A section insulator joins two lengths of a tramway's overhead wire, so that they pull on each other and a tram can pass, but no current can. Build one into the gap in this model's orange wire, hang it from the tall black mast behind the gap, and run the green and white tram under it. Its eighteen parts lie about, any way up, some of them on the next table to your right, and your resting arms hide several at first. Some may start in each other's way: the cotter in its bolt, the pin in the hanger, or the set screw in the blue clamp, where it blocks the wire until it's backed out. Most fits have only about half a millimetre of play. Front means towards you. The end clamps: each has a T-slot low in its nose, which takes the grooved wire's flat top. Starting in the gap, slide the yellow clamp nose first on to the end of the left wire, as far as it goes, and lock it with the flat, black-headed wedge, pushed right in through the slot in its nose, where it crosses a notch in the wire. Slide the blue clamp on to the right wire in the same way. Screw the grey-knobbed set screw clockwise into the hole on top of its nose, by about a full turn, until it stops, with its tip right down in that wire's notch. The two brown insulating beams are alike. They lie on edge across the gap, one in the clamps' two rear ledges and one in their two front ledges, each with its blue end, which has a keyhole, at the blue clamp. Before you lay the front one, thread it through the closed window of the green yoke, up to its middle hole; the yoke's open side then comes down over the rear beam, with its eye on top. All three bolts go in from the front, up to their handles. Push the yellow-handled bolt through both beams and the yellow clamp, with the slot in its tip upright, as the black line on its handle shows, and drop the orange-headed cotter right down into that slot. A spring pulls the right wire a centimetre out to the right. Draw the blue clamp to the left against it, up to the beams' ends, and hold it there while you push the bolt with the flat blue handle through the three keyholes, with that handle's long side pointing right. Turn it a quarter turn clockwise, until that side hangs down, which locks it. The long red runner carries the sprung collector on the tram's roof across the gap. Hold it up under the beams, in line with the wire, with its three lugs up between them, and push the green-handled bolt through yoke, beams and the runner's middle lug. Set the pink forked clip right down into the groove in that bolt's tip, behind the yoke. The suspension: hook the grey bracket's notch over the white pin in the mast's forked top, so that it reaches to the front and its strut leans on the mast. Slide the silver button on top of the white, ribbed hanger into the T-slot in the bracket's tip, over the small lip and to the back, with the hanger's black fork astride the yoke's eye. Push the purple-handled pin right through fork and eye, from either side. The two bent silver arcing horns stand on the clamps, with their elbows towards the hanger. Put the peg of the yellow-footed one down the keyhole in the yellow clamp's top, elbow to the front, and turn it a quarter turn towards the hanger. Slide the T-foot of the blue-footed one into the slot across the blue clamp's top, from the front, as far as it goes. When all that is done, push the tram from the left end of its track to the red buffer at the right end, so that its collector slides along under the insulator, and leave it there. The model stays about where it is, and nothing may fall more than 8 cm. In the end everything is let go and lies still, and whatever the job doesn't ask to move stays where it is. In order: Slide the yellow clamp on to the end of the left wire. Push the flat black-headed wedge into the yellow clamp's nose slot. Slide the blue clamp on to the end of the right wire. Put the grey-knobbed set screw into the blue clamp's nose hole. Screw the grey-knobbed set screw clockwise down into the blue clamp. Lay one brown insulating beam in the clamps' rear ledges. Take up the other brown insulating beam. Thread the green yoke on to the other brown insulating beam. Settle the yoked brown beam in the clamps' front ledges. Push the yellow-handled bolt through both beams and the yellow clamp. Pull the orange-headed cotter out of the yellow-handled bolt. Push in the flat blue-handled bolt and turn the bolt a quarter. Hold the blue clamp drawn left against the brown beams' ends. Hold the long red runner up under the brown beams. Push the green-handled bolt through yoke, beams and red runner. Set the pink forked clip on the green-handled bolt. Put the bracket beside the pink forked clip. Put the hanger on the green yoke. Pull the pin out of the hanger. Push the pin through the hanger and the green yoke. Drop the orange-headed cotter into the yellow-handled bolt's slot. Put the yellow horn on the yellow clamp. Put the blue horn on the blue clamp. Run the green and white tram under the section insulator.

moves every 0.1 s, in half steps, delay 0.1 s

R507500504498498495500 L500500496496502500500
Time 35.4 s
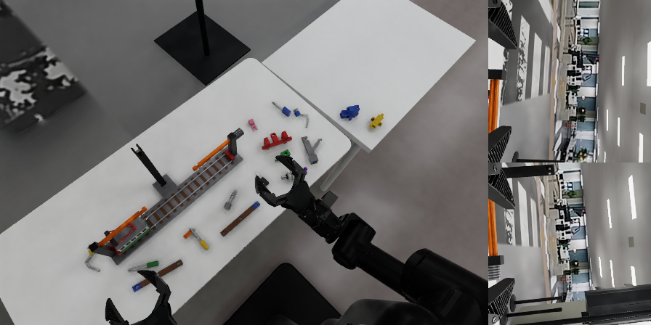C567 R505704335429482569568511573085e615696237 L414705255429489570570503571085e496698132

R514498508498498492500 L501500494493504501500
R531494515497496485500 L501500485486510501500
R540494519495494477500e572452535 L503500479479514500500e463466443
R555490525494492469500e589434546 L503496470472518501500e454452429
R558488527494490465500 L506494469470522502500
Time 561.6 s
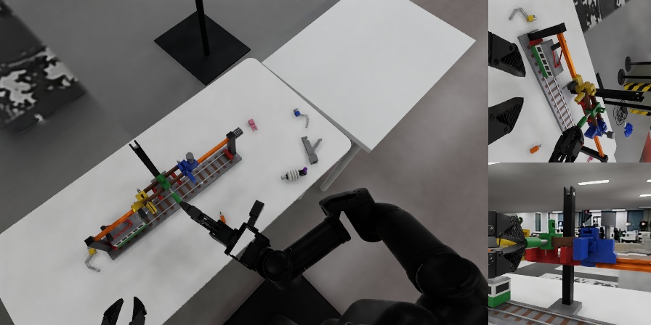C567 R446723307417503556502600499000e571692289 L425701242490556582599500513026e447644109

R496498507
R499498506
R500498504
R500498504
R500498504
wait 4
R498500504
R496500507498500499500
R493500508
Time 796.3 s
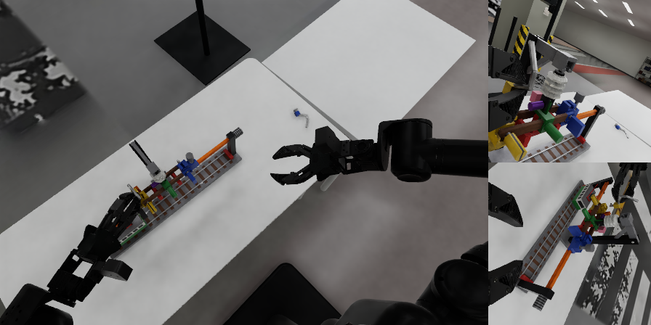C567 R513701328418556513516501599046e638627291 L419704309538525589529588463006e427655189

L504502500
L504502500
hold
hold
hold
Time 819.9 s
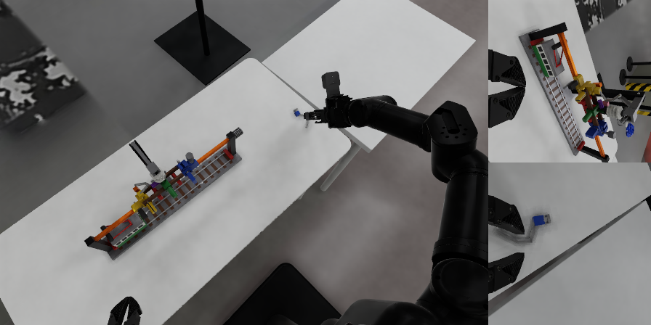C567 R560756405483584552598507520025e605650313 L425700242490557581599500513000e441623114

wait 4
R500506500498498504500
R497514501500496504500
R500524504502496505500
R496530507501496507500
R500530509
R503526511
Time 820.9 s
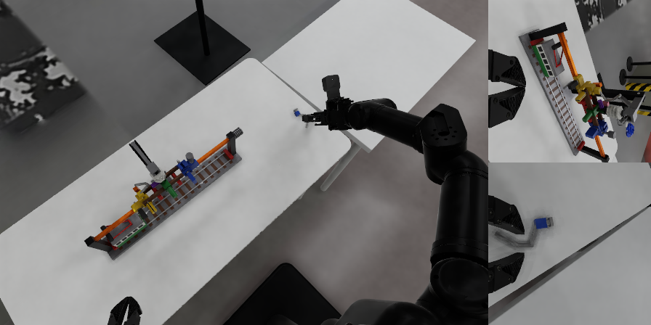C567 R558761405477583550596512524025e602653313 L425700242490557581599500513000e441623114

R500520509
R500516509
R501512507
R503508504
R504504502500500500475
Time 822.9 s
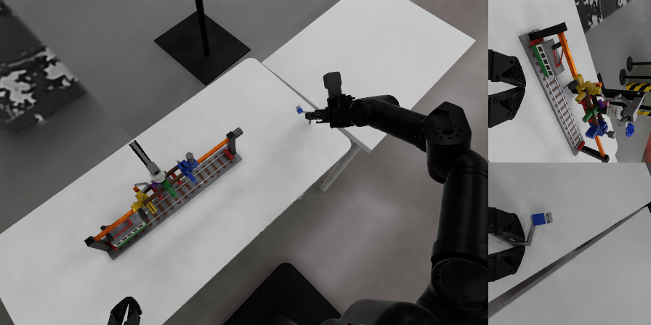C567 R559757406477584550596512524006e604651313 L425700242490557581599500513000e441623114

R496482503
R498490504
R498494504
R500494504
R502494505
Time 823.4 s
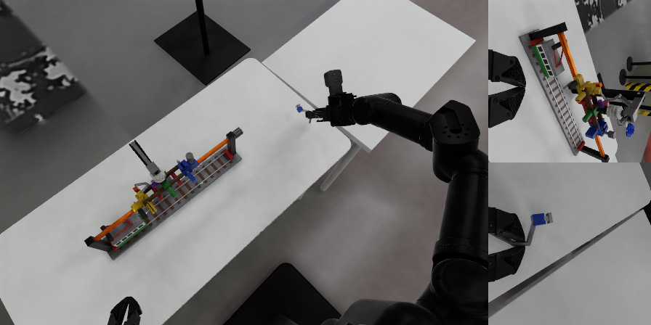C567 R559754405477583550596512524006e605649313 L425700242490557581599500513000e441623114

R502494505
R500496504
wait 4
R494494499501494498494
R489490496501490498494
R476480489502482496494
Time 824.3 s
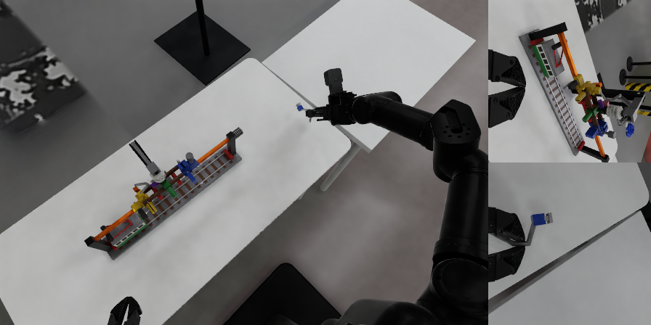C567 R558753406476583550596511526006e606648313 L425700242490557581599500513000e441623114

R471472486503476495494
R460462482504470493494
R456458480502466492494
R451456478502462492494
R454458479505462491494
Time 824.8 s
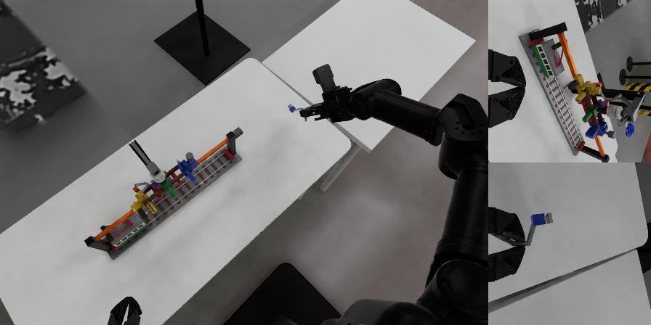C567 R549744402469583546587505550007e607644313 L425700242490557581599500513000e441623114

R455462478505464491494
R456464476504464493494
R456466476504462493494
R459468475505464491494
R458470472506464489494
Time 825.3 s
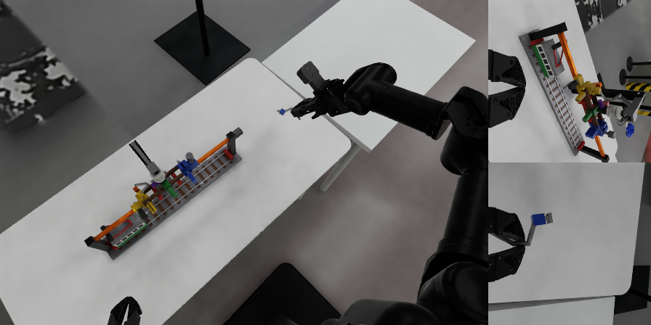C567 R539735397462584538566496575007e607640314 L425700242490557581599500513000e441623114

R455470470503462490494
R456472471503462490494
R455472473506464489494
R456474471506464489494
R455474470506462489494
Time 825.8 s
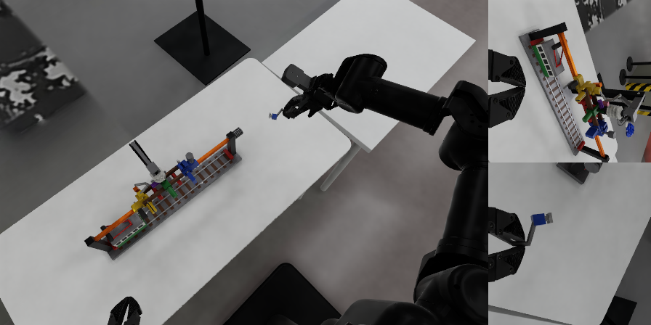C567 R529727392459586529537487592007e605637315 L425700242490557581599500513000e441623114

R457476470507464488494
R457476470507464488494
R456476469507464488494
R457478470508464489494
R457478467508464489494
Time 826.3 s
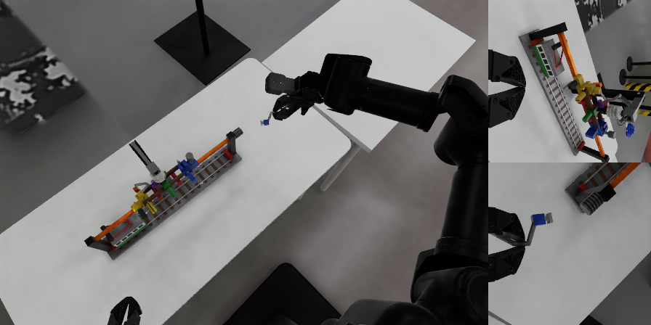C567 R520721386460589522508479597007e601635317 L425700242490557581599500513000e441623114

R458480468508464489494
R457480467509464487494
R458482468511464488494
R457482465511464488494
R459482466512464486494
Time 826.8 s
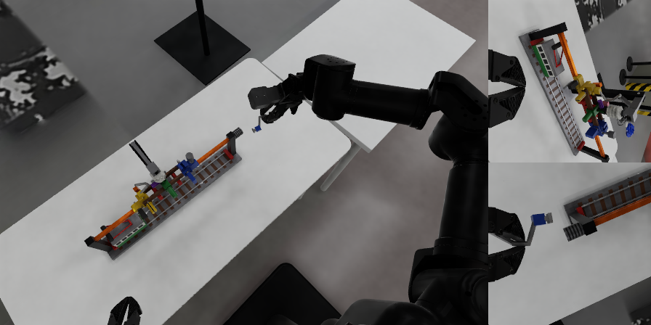C567 R508715378464591518472471591007e597631318 L425700242490557581599500513000e441623114

R457482465512464486494
R457484465514466487494
R460486464514468487494
R459486462514466487494
R460486464516466488494
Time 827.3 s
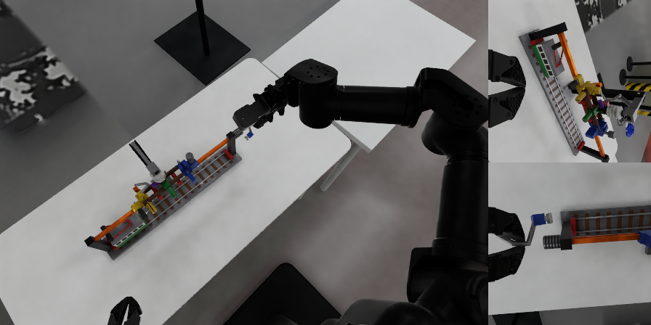C567 R498710371469593520443465574007e591628319 L425700242490557581599500513000e441623114

R460488464518466487494
R461488463518468487494
R460488460518468487494
R459490462520468488494
R460492460520468488494
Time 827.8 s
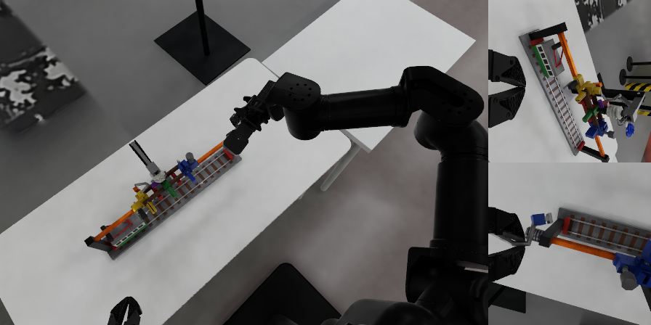C567 R488706363472592527422462549007e585624320 L425700242490557581599500513000e441623114

R461492458520468488494
R460492460521470491494
R461494458523470492494
R462496456525470491494
R462496456524470493494
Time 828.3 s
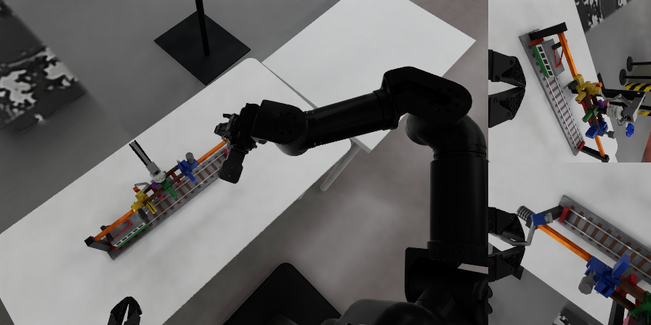C567 R478702354470587538409462518007e579621320 L425700242490557581599500513000e441623114

R462498456524472493494
R462500456525472496494
R462502454527472497494
R464504453526472498494
R463506450526472498494
